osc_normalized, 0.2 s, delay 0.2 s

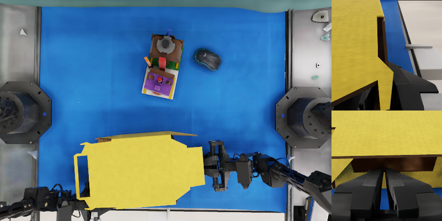R -159 -93 64, -10 99 -4, 100 10 -1, 0. L -268 133 64, 0 -100 -7, -100 0 0, 3. Camera 3 -3 722, 2 0 -100, 2 -100 0

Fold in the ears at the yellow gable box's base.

[0.112, -0.004, -0.016, 0.000, 0.001, -0.006, 0.98, 0.000, 0.000, 0.000, 0.000, 0.000, 0.000, 1.00]
